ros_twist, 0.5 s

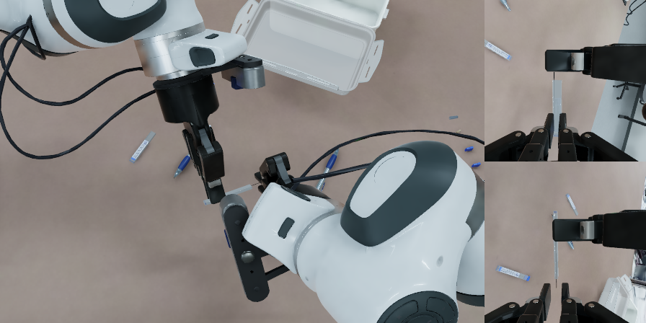R 272 -44 160, 65 29 -71, 66 25 71, 17. L 252 28 170, -67 -24 -70, -64 -29 71, 10. Camera 0 -3 799, 43 -1 -90, 0 -100 1

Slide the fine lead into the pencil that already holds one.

right_twist: {linear: {x: 0.001, y: 0.000, z: 0.000}, angular: {x: 0.00, y: 0.00, z: 0.00}}
right_gripper: {position: 0.016}
left_twist: {linear: {x: 0.000, y: -0.003, z: -0.002}, angular: {x: -0.01, y: 0.01, z: 0.00}}
left_gripper: {position: 0.008}
